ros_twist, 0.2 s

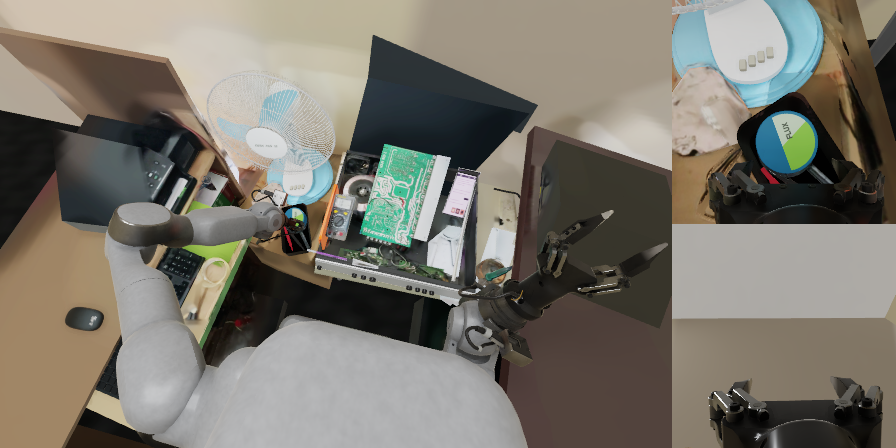R 333 -345 620, 43 -33 84, -18 -94 -28, 88. L 525 263 -149, 36 -6 -93, -13 -99 2, 87. Camera 100 -7 1028, 36 8 -93, 23 -97 0

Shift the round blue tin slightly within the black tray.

right_twist: {linear: {x: 0.000, y: 0.000, z: 0.000}, angular: {x: 0.00, y: 0.00, z: 0.00}}
right_gripper: {position: 0.088}
left_twist: {linear: {x: 0.019, y: 0.004, z: -0.001}, angular: {x: -0.01, y: -0.04, z: -0.19}}
left_gripper: {position: 0.088}
